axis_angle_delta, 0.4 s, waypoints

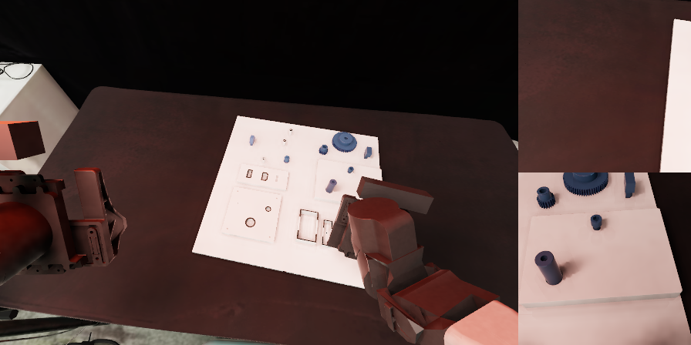R 391 -149 41, 75 -19 -63, -25 -97 -2, 55. L 335 252 213, 74 2 -67, 2 -100 0, 73. Camera 225 38 528, 53 0 -85, 1 -100 1

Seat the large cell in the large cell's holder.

right position: -0.7 -0.1 -0.6; rotation: -0.34 0.93 -0.11 1.3; gripper: 5.3
left rotation: -0.12 0.99 0.11 0.1
